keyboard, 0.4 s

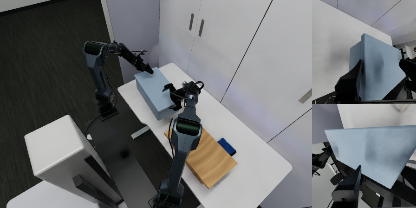R 70 756 604, -45 80 39, 39 57 -72, 100. L -52 751 828, 72 68 -15, 41 -58 -70, 100. Camera 881, 0 80 60, 100 0 0

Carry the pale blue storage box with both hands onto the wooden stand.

R> d7 r36 s13 i1 e1 l1 L> d12 r29 s18 e1
